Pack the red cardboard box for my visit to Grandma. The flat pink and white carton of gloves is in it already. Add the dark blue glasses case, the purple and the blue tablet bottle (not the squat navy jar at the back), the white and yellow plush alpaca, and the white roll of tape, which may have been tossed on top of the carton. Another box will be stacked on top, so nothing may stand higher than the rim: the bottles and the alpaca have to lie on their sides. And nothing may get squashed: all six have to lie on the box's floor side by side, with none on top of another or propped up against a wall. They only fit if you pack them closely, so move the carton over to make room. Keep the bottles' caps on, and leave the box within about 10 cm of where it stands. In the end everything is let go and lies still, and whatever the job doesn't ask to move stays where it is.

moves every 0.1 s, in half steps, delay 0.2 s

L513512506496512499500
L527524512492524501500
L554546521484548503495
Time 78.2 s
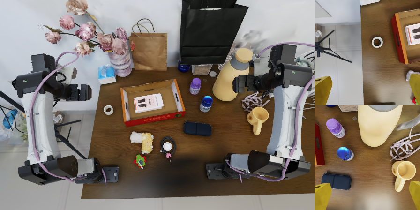C561 R588650356500586550600499503094 L412654350500590544600499502094

L574562529480566503495
L584572534477576506494
L585572536477580506494
L584570534480582509494
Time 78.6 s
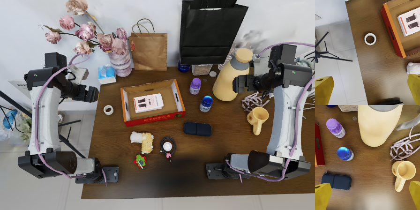C561 R588650356500586550600499503094 L420661353507594535598500481089

L584568534482584510494
L584566534485584512494
L582562535486584515494
L579560538490584519494
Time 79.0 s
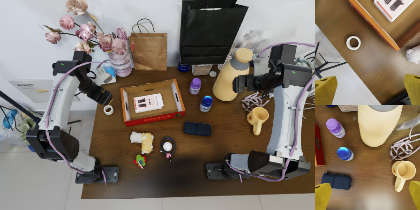C561 R588650356500586550600499503094 L435676359513598514579498438079

L577558538492584520494
L572570536492582524494
L567580534493580528494
L543592525492560532494
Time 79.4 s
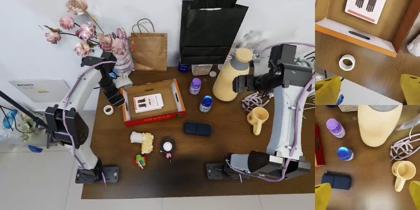C561 R588650356500586550600499503094 L449687365508600502547498411071

L523596517493542534494
L502574512497522529494
L491560503497512522494
L487534500497506516494
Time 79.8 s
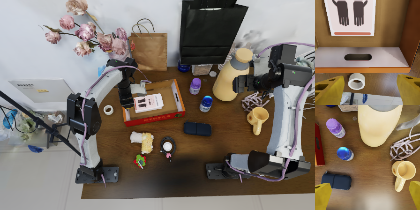C561 R588650356500586550600499503094 L457701369494600498522500402062

L491518499497504510494
L494512496496502506494
L495510493495502504494
L497510491493502505494
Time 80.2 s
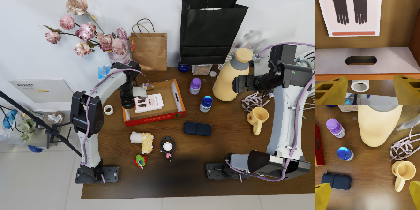C561 R588650356500586550600499503094 L456705370490599500521502402054

L496510489493502505500
L496510489493502505500
L496510489493502505500
L498510488493502505500
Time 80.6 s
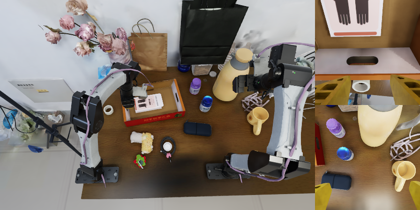C561 R588650356500586550600499503094 L456705370489599500521503402047

L497510486493502505500
L497510486493502505500
L497510486493502505500
L495510487493502505500
L495510487491502503500
L496508489492502503500
L496508489492502503500
L496506489492502503500
L496506489492502503500
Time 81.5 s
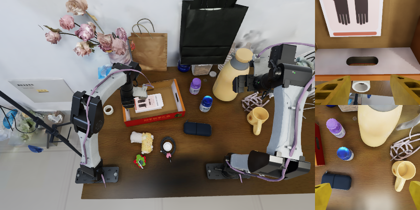C561 R588650356500586550600499503094 L456705370489599500521503402047

R495514504506490500500 L497522491491502510500
R488526508513480502500 L497538491491502518500
R476550515527460505500 L497564492490500525500
R468556524541446507500 L496580495489500529500
R460558536551434512500 L492586496491498529500
R453550546558426515500 L488584496494496525500
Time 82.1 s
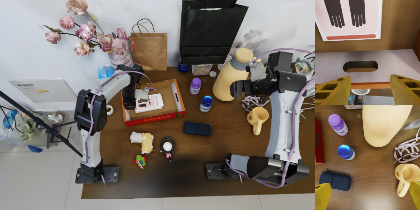C561 R587660356491584553599501514094 L457712370480598497518501402047

R450546551562422519500 L488566496497496520500
R448546550563420522500 L490550497499496515500
R444544545562420527500 L493530498500496511500
R443546543561420529500 L492516496498498507500
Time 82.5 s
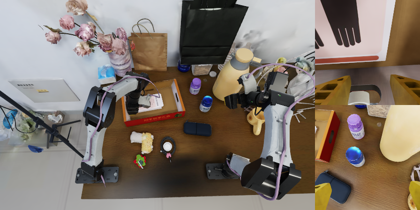C561 R582674359465570562590506544094 L456724370471595494518500402047

R438556541556422533500 L494508494498498505500
R436564535553424536500 L493506492498498505500
R437564533544442529500 L492506490496498506500
R440562528538460523500 L492506490496498506500
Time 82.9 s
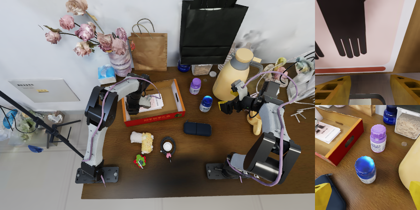C561 R576687365437553557571508570094 L456725370470595496519501402047

R449536518532476512500 L494506489496498506500
R464518517524486508500 L493506487496498506500
R482498515517492507500 L494506489495498504500
R488494508510496509500 L493506487495498504500
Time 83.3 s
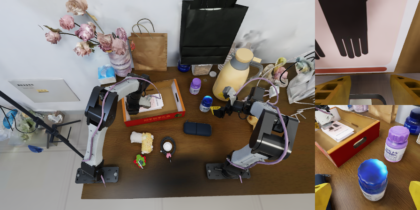C561 R568700369423539550555502583094 L456725371469595496519502402047

R487494500503496509500 L493504487495498504500
R487498492498496511500 L493506487495498504500
R486498490495494510500 L494504489495498504500
R485500488495494510500 L494504489495498504500
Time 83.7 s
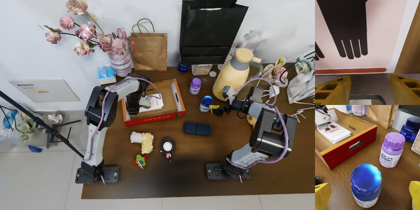C561 R569699371423537553555496583094 L456726370469595496519502402047

R485500488495494510500 L494504489495498504500
R485500488495496510500 L494504489495498504500
R485500488495496510500 L494504489495498504500
R485500488495494510500 L494504489495498504500
R485500488495494510500 L494504489495498504500
R485500488495494510500 L495502491495500504500
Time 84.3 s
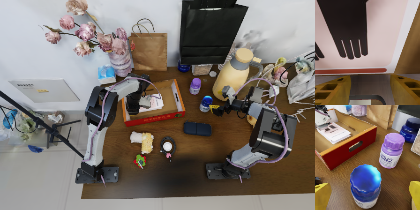C561 R569699371423536553556497583094 L456726370469595496519502402047

R485500488495494510500 L495500493
R488500489494494508500 L496498495
R487500488494494508500 L497498497
R488500489494496508500
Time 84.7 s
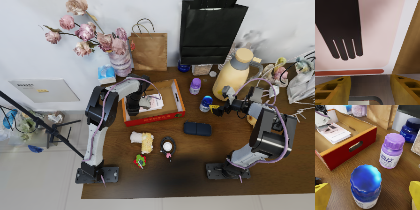C561 R568699371423536552555497583094 L455726369468595494520500402047

R489498493496496508500
R491498493498496507500
R492498494498496505500
R492498494498496505500
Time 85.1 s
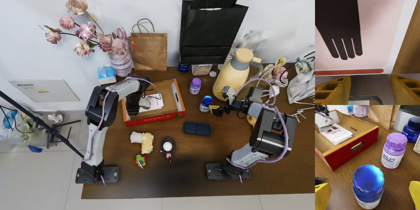C561 R568699370422536552555499584094 L455726369468595494520500402047

R492500494498498505500
R492498494498498505500
R492498494498498505500
R493500492496498506500
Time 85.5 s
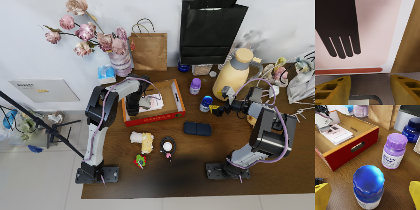C561 R568699370422535552555498584094 L455726369468594493519500402047

R493500492496498506500
R491500493496498506500
R493500492496498506500 L509500501501498497500
R493500492496498506500 L516500503502498493500
R493500492496496506500 L529502505504496486500
R491500493496496506500 L541502509505494479500
R493500492496498506500 L553502513507488472500
R494498494498498505500 L560500515510484469500
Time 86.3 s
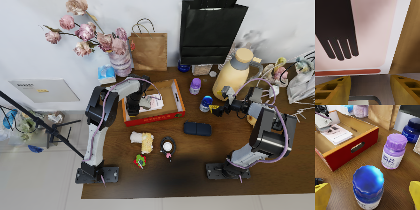C561 R568699370422536552555499584094 L456726369469595493519500402047

R494498494498498505500 L561498517511470466500
R494498494 L562496519513460466500
R492498494 L562494520515450465500
R494498494 L562492520518446466500
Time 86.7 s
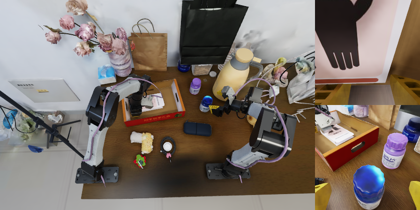C561 R568699370422536551555499584094 L461728369478597493529499404047

R494498494 L560490521520444465500
R494498494 L558488520522442467500
R494500494 L564486524522442467505
R494500494 L568486529524442466505
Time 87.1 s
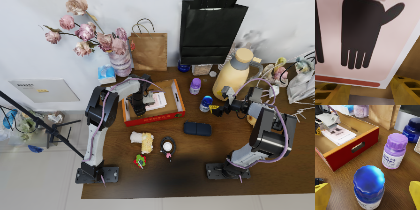C561 R568699370422535551555499584094 L465728369488599494552502415047

R494500496 L572486536525442468513
R494500496 L574486542525440470511
R494500496 L575486545528440471516
R496500495 L573486544527440474511
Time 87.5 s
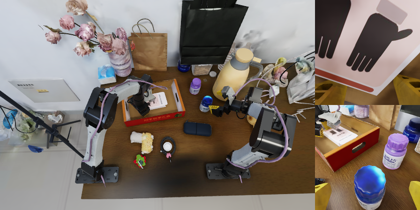C561 R567699370421535551554500584094 L471728370496600500573503432062

R497500497 L566486549527444475514
R497500497 L563486552528448477509
R492512501 L552488558527464480507
R485526505 L545488562526478482500
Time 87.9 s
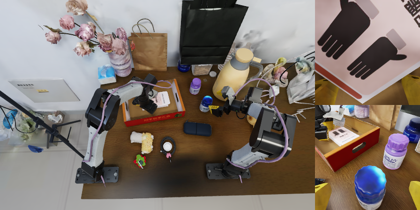C561 R567699370421535551554500584094 L478728373501600508587503450078

R479546512 L538490567524490485500
R476556517 L537488568524498485500
R484546521 L533486563523500486500
R489536523 L531486559523502488500
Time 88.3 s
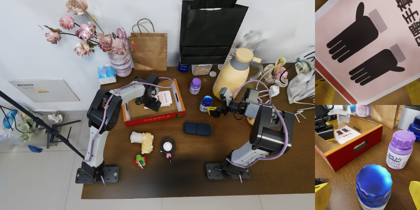C561 R564705370420534549553503585094 L483728378505599516591502459083

R493528524505504496500 L529486558521502488500
R495528521505504496500 L528486556521504488500
R495528517 L526486555519504489500
R496524514 L526486548518504490500
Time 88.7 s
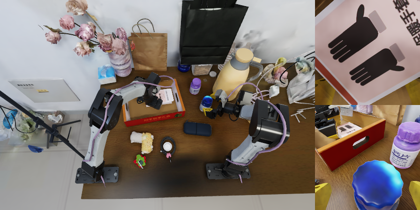C561 R561710372419533548552502585094 L485728381508598520591501459083

R498520513 L525486546518504491500
R498520511 L524486544518504490500
R498522511 L522486545518504490500
R497522510 L523486547518504490500
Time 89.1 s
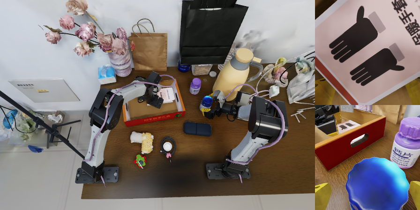C561 R560713373419533549552501585094 L486728383509597522591501458083

R499516509 L521488541516504492500
R502512506 L520488539514502493500
R504508505 L517488536514502493500
R503510503 L517488536512502492500
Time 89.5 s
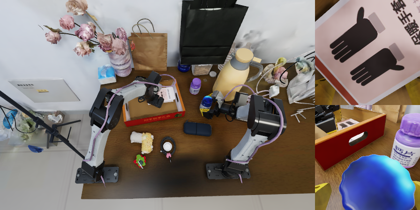C561 R559715374419533549552501585094 L487728385510597524590501456083

R503510501 L516488535513502493500
R503510501 L516488533513502493500
R503510501 L515488531513500493500
R503510501 L515488531513500493500
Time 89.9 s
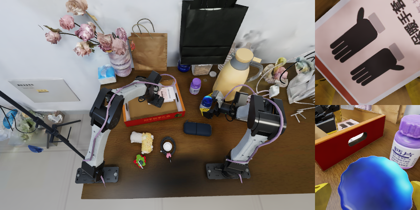C561 R559714374419533550552500585094 L487728385510597524590501456083

R503510501 L513488531513500493500
R503510501 L513488531513500493500
R501508502 L513488531513500493500
R501504502 L515488531513500493500
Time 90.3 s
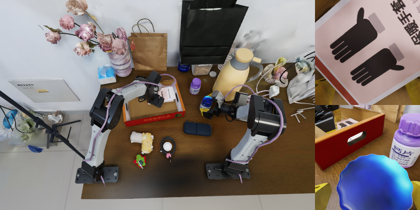C561 R560715374420534550553501585094 L487728385510597524590501456083

L513488531513500493500
L513488530511500494500
L511488526511500494500
L511488526509500495500
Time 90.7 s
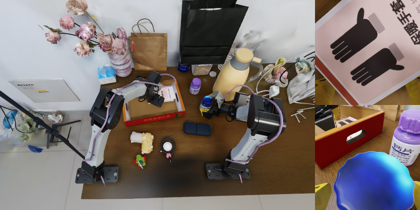C561 R560716375421534550554501584094 L488728386511596525590501456083

L511488524509500495500
L511488524509500495500
L510488522509500495500
L510488522509500495500
L510488522509500495500
L510488522509500495500
L510488522509500495500
L509490520507500495500
L506490517505500496500
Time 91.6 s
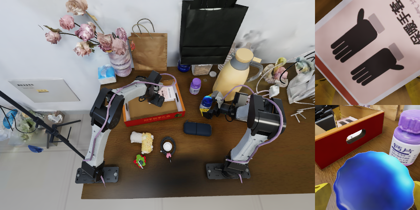C561 R560716375421534550554501584094 L488728387512596526590501456083

L505492515505500496500
L504492511
L504492511
L504492511
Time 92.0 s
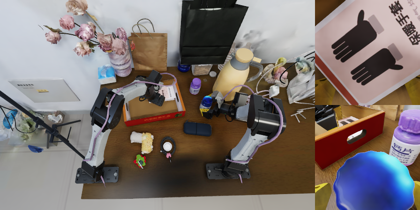C561 R560716375421534550554501584094 L489728388512595527590501456083

L503492509
L503492509
L503492509
L503492509
L503492509
L503492509
L503494508
L502494506
L501494504
L501494504
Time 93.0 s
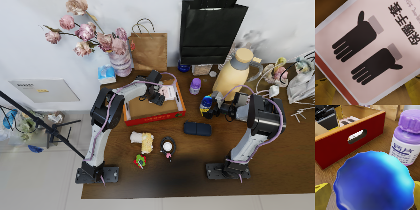C561 R560716375421534550554501584094 L489728388513595528590501456083

L501494504
R504494501 L501494504
R508490499 L501494504
R508490499500500500495 L501494504
R508490499500500500495 L501496504
R504488501502498499494 L501496504
R504488501504498499494 L501496502
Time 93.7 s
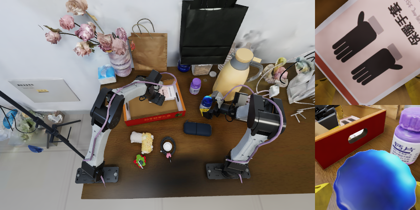C561 R560716374420535549554503584090 L489728389513595528590501456083

R505486502506500498494 L501496502
R504486501506500500494 L501496502
R504486501506500500494
R504486501506500500494
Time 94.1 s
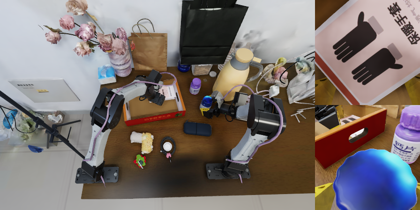C561 R560716374420535549553504584081 L489727389513595529590501456083

R504488501506500498494
R504488501504500499494
R504488501504500501494
R504488501504500501494
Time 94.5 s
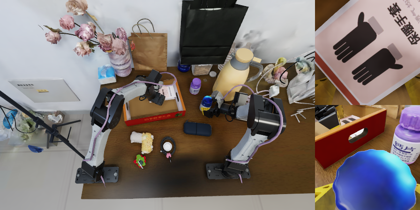C561 R560716374420535549553503584072 L489727389513595529590501456083

R504488501504500501494
R504488501506500498494
R504488501506500498494
R504488501504500501494
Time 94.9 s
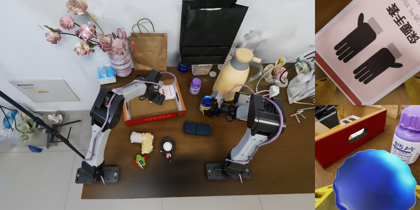C561 R560716374420535549553503584065 L489727389513595529590501456083

R504488501504500501494
R504488501504500501494
R504488501504500501494
R504488501504500501495
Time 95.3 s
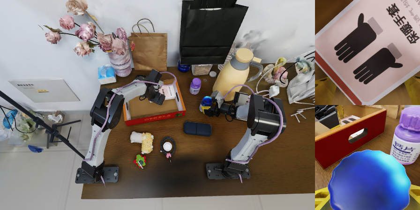C561 R560716374420535549553503584058 L489727389513595529590501456083

R504488499504500499507
R502462499 L498472494
R499438498 L495446491
R500394500 L493394486
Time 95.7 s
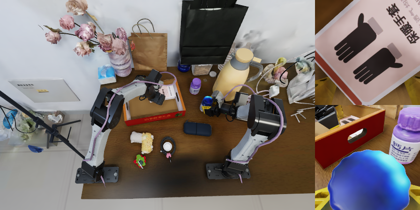C561 R560715374421535550554503584058 L489727389513595529590501456083

R499362504 L488346479
R479354507492508490500 L457330462500492500496
R456366503480518479500 L424344442498484501500
R427422498459530468500 L378410418491472505494
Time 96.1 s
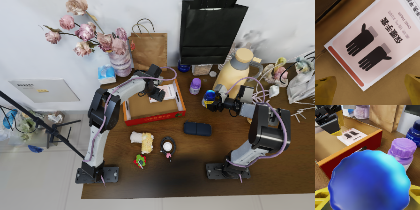C561 R561694376422534553555496584058 L489709390515594532590500456082

R415468500448542461500 L348470407486464507494
R422512508438554456500 L334514402480458509494
R437532514436564451500 L336522409484456508494
R446532521440568449500 L344512417489454506494
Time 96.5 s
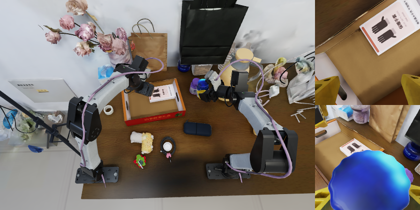C561 R543680375433554551560498580058 L468696379510594532595500470073

R449530522442570449500 L346502419495456504494
R450528520440570451500 L353508427496458501494
R450524514441568453500 L359522431494460502494
R450522507443566459500 L401556459494472502494
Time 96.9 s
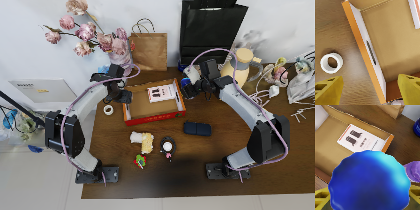C561 R527682378461581544577503564058 L442696367502595530600500494064

R448522497444564461500 L440584485494484502494
R449534488446560466500 L479580505496496501494
R449542482449558469500 L496566514498500501494
R477570472457546473500 L501542510500502500494
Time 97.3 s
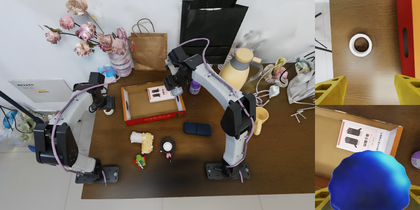C561 R511683384482594528591505541058 L428704362497596527600501508056

R499588468464534475500 L501526502500502500494
R522580465466520476500 L500520494498502501494
R518562479469512479500 L500520489494500502494
R511540490478506486500 L499520485494500500494
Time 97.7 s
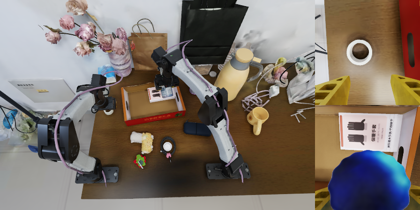C561 R506693382493599512597504523058 L429707365497595530600500508047

R509524490486504490500 L500522483492500501494
R517512483490504489500 L501520485492500501494
R516506490495502491500 L500522483492500501494
R513506495497502492500 L500522483492500501494
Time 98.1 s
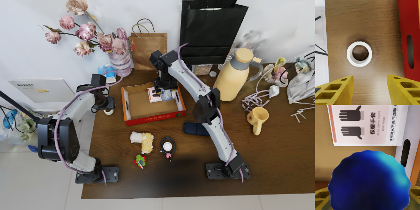C561 R506698381496600505598503522058 L429707365497595530600500508038

R511506496497502492500 L500520483492500501500
R511506496497502492500 L500522483492500501500
R511506496497502492500 L500520483492500501500
R511506496497502492500 L500522483492500501500
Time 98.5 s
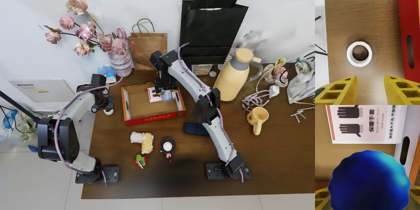C561 R506697381496600504598503522058 L429707365497595530600500508033

R511506496497502492500 L500520483492500501500
R510508499498502494500 L500522483492500501500
R509508501 L500522483492500501500
R507510502 L500520483492500501500
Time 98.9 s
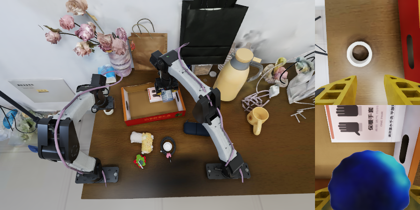C561 R506697380497600503598502521058 L429707365497595530600500508033

R507510502 L500522483492500501500
R505510502 L501522485492500501500
R505510502 L500520483492500501500
R505510502 L500522483492500501500
R505510502 L500522483492500501500
R505508502 L500522483492500501500
R505508502 L500522483492500501500
R506524498494500494500 L500522483492500501500
R508540493487500494500 L501518485494500500500
R509566484480502492500 L501524497
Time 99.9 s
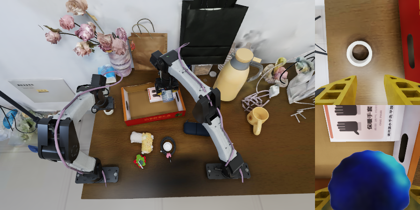C561 R506697380498600503598502521058 L428708365497596529600500508033

R512586474473502490500 L501528508
R508576476476502493500 L502526512
R503574480477502495500 L500536517
R500566481480502497500 L499540522
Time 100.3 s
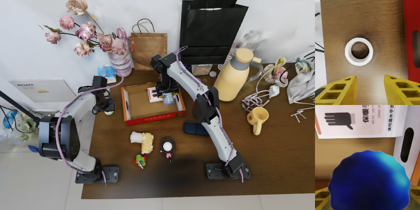C561 R508707378503600493598499520058 L428712365497596527600501508033

R502560482480502498500 L500540523
R503556480480500497500 L499540522
R505548479482500496500 L500532519
R504540482484500497500 L500528517
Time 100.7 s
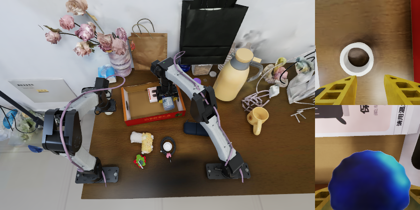C561 R508714376503599485598499519058 L429718367497597526600501508033

R504530482484500497500 L498524513
R504526482487498498500 L498520511
R507526483489498498500 L499518509
R507524485490498497500 L499518509
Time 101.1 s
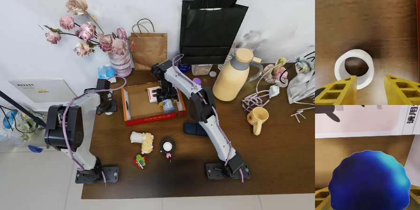C561 R508719375504598481598500518058 L428722369497596527600501509033

R506524487491498499500 L500520506
R505522490493498498500 L499520504
R505520490493498498500 L499514503
R505518490493498498500 L499508503
